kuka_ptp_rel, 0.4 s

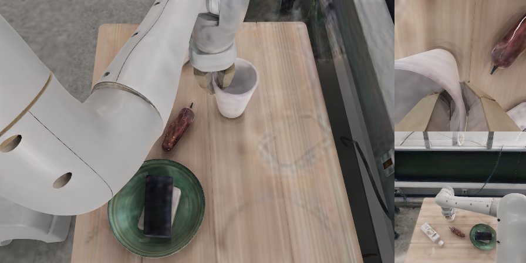R joints -5 55 69 78 -56 79 -23, 578 55 94, 8 0 -100, -100 0 -8, 20. Camera 505 -377 731, 4 45 -89, 100 -7 0

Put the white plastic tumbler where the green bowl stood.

PTP_REL {A1 0.06, A2 -3.45, A3 0.16, A4 -0.81, A5 3.35, A6 1.69, A7 -1.03}
GRIP(0.0)
